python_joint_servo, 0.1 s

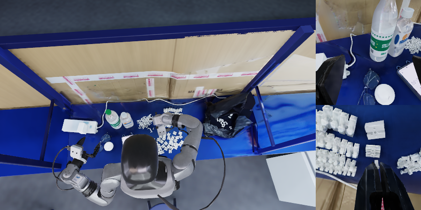R joints -79 -39 86 3 -47 -20 61, 306 -71 37, 36 -7 -93, -13 98 -12, 4. L joints 17 20 75 -39 -21 46 -80, 163 281 181, 89 -36 -29, -37 -93 4, 80. Camera -34 -40 1026, 40 -2 -91, -7 -100 0
right.servo_j([-1.372, -0.674, 1.499, 0.051, -0.819, -0.357, 1.072])
right.gripper.move(0.004)
left.servo_j([0.305, 0.347, 1.301, -0.689, -0.370, 0.810, -1.394])
left.gripper.move(0.080)

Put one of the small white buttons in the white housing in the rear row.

right.servo_j([-1.374, -0.672, 1.501, 0.061, -0.828, -0.363, 1.069])
right.gripper.move(0.000)
